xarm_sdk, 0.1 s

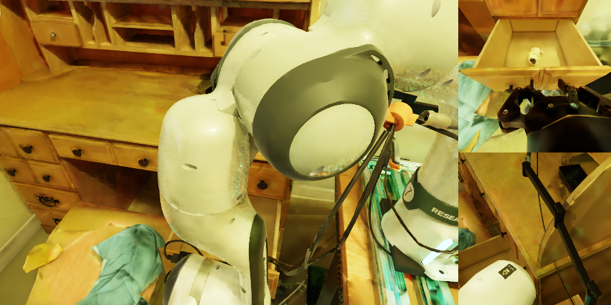R 408 42 -228, 1 -77 -64, -100 -3 1, 63. Camera 282 418 509, 20 -77 -61, -97 -25 0
arm.set_servo_cartesian([407.5, 42.5, -227.6, 178.8, -50.2, -87.6])
arm.set_gripper_position(636)

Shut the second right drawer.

arm.set_servo_cartesian([420.5, 7.8, -229.5, 179.5, -49.8, -87.2])
arm.set_gripper_position(635)
